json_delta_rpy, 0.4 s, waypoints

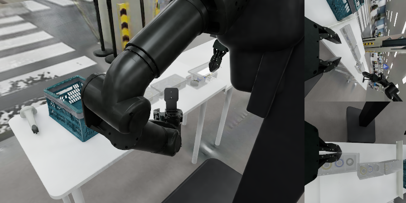R 313 -406 105, 2 38 -93, 100 -5 0, 2. L 214 96 121, 67 -63 -39, -68 -73 1, 60. Camera -291 667 709, 59 -56 -58, -69 -72 0

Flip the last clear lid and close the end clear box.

{"right": {"position": {"x": -8.9, "y": -3.1, "z": -30.8}, "rotation": {"roll": -0.3, "pitch": 0.4, "yaw": 2.1}, "grip": 0.18}, "left": {"position": {"x": 0.0, "y": -0.1, "z": 0.1}}}
